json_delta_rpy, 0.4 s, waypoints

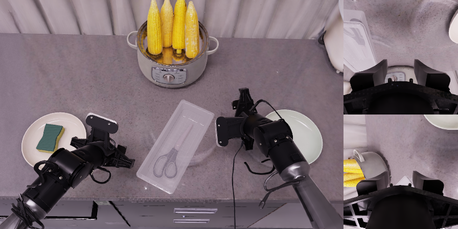R 418 -198 146, 67 11 -74, -73 -13 -68, 50. L 317 142 141, 55 -20 -81, 37 93 1, 50. Camera 16 -8 856, 49 -1 -87, 0 -100 1

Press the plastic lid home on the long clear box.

{"right": {"position": {"x": -3.1, "y": -0.9, "z": 0.2}, "rotation": {"roll": -0.1, "pitch": 0.5, "yaw": -0.1}}, "left": {"position": {"x": 0.6, "y": -2.2, "z": 5.7}, "rotation": {"roll": -1.2, "pitch": -1.5, "yaw": 0.0}}}
